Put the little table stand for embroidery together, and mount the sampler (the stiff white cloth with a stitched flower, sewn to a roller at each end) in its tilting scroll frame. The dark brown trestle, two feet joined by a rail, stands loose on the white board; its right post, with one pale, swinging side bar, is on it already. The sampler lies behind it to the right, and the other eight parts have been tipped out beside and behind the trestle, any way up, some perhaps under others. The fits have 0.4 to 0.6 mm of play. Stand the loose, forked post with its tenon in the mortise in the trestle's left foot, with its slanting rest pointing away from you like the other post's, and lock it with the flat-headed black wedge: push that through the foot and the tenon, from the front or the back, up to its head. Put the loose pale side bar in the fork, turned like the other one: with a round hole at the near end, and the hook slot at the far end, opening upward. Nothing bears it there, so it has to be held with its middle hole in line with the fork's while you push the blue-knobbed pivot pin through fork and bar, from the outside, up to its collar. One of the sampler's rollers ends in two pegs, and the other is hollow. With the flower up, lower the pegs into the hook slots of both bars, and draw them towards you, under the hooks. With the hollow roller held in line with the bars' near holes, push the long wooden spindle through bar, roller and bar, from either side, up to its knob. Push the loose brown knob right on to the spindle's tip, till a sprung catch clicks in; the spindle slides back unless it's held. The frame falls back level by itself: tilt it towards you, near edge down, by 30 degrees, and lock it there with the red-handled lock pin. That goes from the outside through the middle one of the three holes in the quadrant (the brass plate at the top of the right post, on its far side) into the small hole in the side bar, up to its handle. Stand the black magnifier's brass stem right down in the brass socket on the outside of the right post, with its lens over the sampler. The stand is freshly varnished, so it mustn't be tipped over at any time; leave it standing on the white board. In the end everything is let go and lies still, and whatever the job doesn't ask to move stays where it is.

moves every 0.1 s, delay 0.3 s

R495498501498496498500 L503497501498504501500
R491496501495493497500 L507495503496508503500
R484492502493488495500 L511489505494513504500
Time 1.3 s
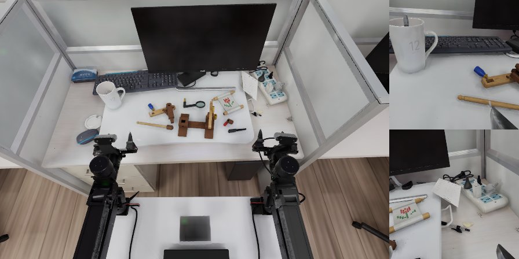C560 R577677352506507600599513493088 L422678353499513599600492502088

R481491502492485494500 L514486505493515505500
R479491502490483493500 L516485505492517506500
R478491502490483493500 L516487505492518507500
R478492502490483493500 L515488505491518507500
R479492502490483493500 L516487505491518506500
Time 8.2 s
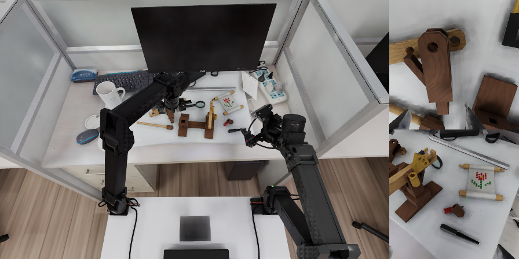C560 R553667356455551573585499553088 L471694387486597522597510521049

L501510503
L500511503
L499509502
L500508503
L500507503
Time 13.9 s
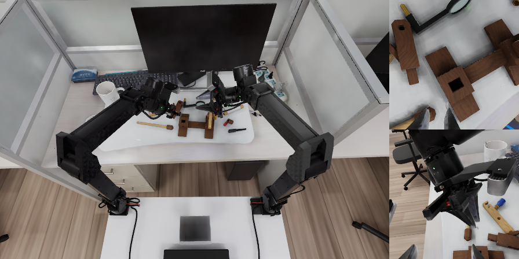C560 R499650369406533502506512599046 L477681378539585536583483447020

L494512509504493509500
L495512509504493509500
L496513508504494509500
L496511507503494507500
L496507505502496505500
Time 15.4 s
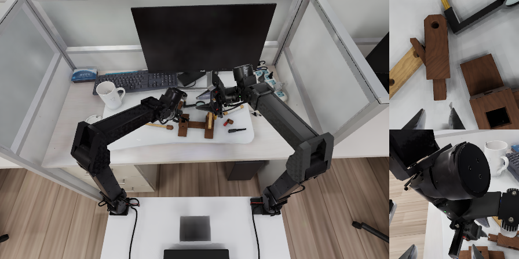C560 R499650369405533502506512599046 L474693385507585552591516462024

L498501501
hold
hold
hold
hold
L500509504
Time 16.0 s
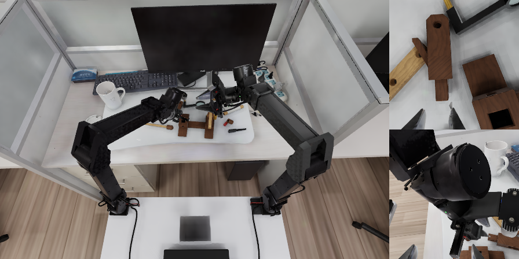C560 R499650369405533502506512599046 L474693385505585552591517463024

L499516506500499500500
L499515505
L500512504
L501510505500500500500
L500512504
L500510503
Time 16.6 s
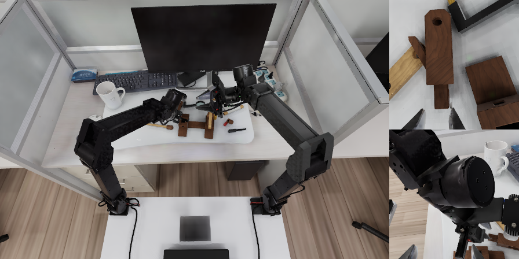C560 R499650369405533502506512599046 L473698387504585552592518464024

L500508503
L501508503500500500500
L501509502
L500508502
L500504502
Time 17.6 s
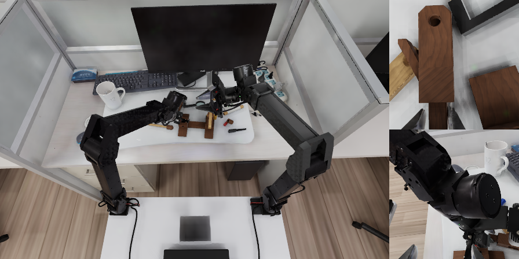C560 R499650369405533502506512599046 L473704390503585552592518465019

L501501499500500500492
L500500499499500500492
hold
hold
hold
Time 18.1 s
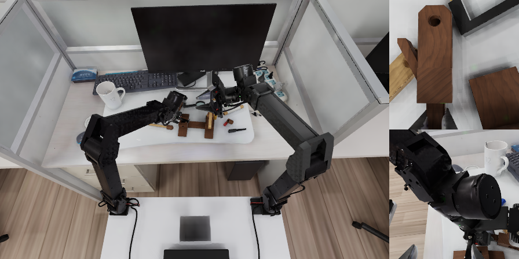C560 R499650369405533502506512599046 L473704390503585553592518465014

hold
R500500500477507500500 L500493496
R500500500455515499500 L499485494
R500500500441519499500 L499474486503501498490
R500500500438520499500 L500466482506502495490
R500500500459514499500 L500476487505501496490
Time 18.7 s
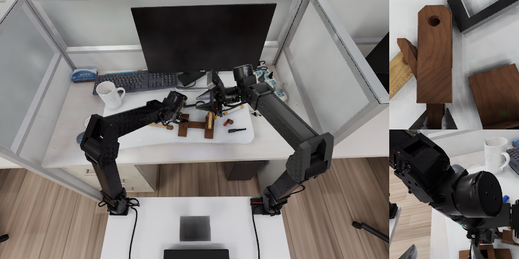C560 R499650368406533502511527596046 L473703389502586551592518465014

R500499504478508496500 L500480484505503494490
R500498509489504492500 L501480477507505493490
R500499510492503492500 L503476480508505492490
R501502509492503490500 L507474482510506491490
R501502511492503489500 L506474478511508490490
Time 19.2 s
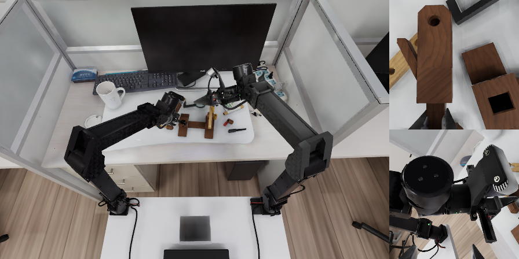C560 R499651368406535500529578556046 L472693380509583555591515462014

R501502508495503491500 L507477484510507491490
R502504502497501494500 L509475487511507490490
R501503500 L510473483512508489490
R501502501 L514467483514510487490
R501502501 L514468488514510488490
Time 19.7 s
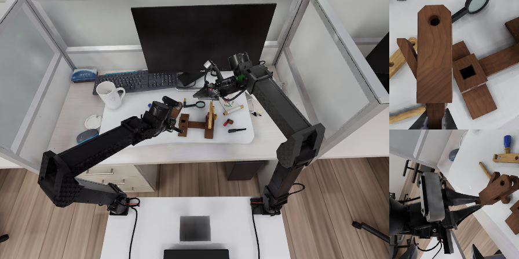C560 R500650372411546498540580545046 L474682370526573564589508454014

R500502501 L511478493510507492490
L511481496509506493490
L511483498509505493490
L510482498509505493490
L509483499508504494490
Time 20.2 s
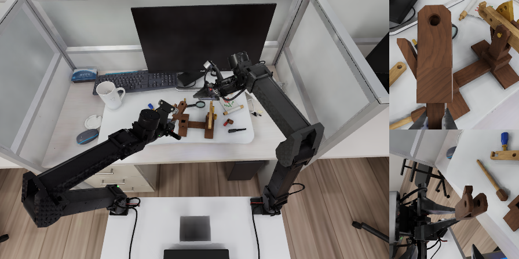C560 R500650372412548498542579545046 L478672363544558569583503444014

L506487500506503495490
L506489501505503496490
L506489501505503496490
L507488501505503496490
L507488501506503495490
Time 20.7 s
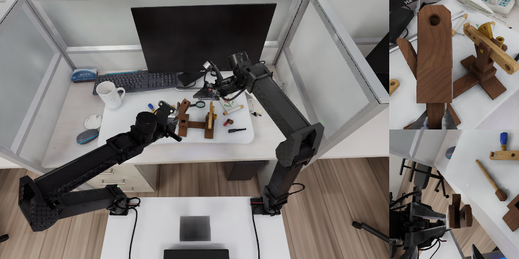C560 R500651372412548498542579545046 L481667361553548570579502439014

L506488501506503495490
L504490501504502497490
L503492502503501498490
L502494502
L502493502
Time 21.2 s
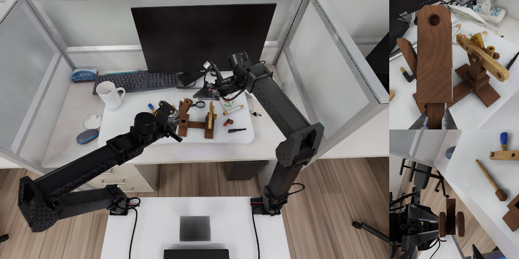C560 R500651372412548498542579545046 L484664361558542570577501436014

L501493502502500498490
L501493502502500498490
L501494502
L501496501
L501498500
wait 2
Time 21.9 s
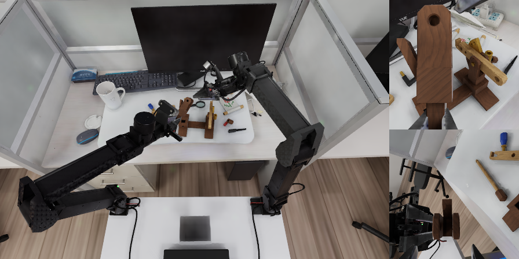C560 R500651372412548498542579545046 L484663361559540570576501436014

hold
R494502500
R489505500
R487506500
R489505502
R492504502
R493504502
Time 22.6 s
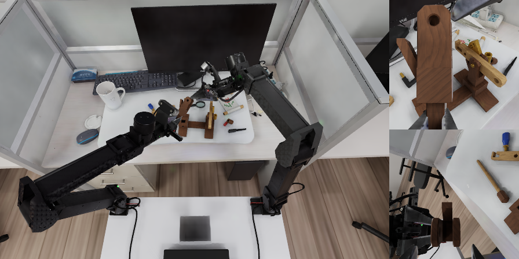C560 R498651372412548498542578546046 L484663361559540570576501435014

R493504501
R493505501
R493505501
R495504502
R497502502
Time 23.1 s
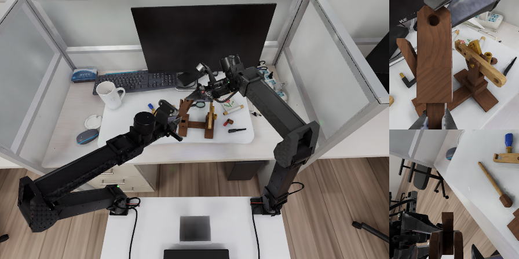C560 R494653372412548498542578546046 L484663361559540570576501435014

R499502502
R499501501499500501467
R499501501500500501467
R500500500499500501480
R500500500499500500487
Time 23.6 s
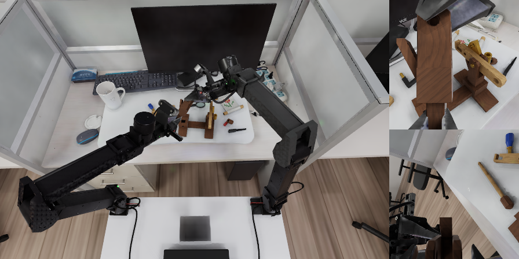C560 R492654372412548498542578545046 L484663361559539570576501435014

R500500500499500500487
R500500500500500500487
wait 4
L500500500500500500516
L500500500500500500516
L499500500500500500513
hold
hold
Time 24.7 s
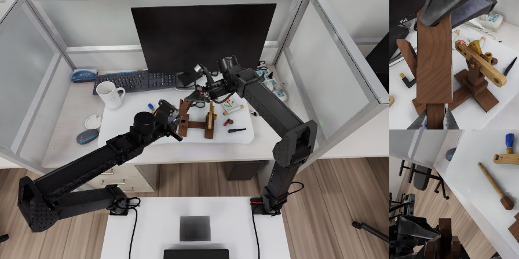C560 R492654372412548498542579545026 L484662361559539571576501436022

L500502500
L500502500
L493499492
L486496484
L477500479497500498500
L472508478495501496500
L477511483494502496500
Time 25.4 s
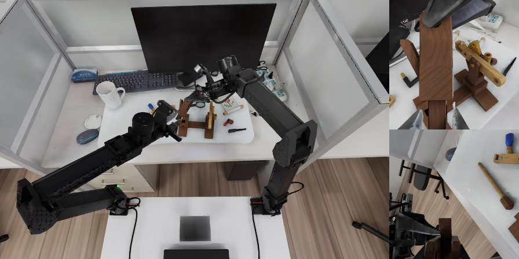C560 R492654372412548498542579545026 L483661359559539571576501436029

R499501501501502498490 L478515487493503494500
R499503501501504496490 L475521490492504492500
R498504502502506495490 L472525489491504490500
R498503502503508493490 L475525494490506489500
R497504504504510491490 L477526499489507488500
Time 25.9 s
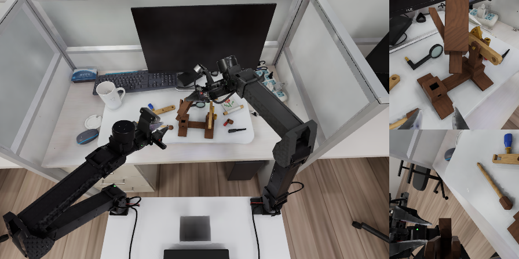C560 R492655372413549499544578545026 L470664352563538568576491435029

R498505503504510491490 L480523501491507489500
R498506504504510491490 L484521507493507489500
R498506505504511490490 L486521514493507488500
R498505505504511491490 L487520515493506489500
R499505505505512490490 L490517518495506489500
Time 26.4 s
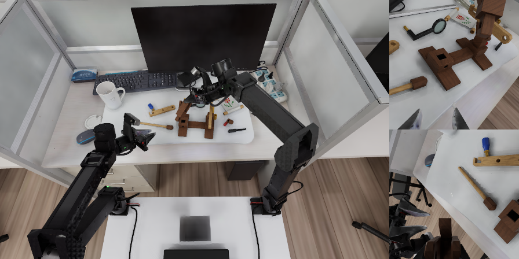C560 R491658373420560511558570542026 L457676353572538558569467436029

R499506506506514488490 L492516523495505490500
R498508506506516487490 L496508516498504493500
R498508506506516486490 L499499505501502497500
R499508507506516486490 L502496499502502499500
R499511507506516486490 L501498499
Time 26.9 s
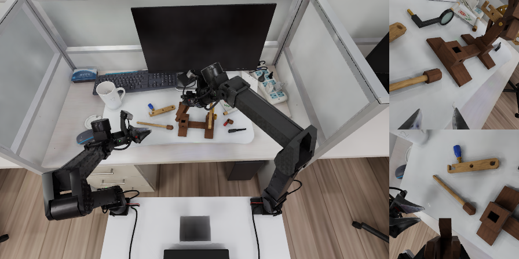C560 R490662374435571528576555535026 L451687362581534549559447439029

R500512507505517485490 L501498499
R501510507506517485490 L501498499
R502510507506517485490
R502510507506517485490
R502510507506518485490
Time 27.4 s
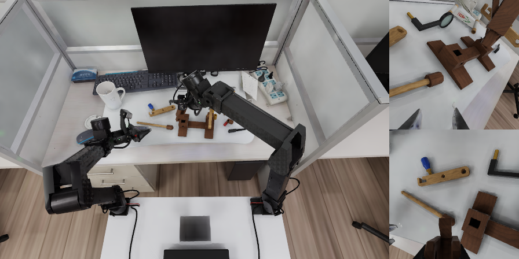C560 R488666376460579546592533522026 L451687363582532548557448437029

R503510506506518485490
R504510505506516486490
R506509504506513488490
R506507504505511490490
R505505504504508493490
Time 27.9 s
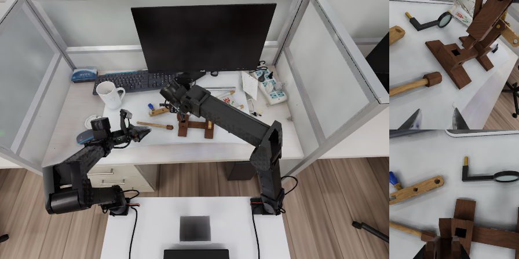C560 R487669377487581558599513504026 L451687362582532547557447437029

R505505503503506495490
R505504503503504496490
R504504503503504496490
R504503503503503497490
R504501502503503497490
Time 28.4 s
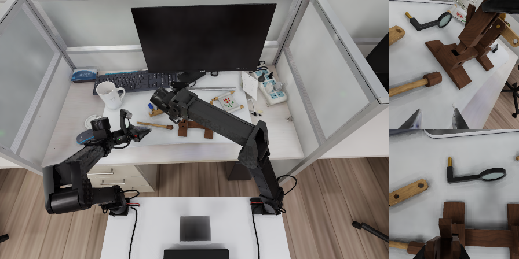C560 R487674378504579561600501492026 L451686362582532547557447437029

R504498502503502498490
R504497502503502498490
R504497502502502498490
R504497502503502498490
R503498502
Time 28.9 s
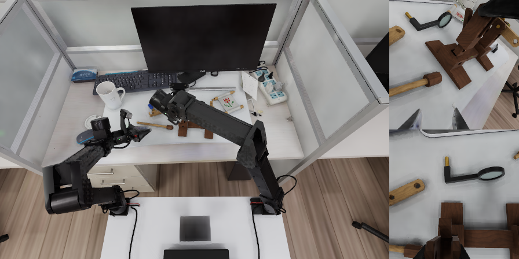C560 R487676378507578562599500490026 L451686362582532547557447437029

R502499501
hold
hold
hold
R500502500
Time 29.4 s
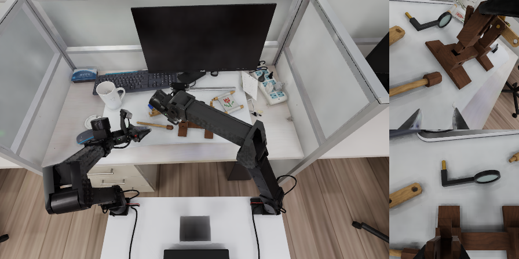C560 R488675378509577563599498488026 L451686362582532547557447437029

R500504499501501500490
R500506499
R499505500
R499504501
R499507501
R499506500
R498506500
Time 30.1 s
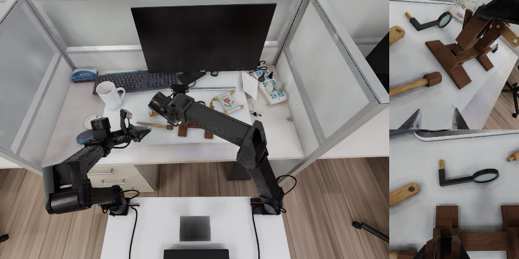C560 R488677378510576564599497487026 L451686362582532547557447437029

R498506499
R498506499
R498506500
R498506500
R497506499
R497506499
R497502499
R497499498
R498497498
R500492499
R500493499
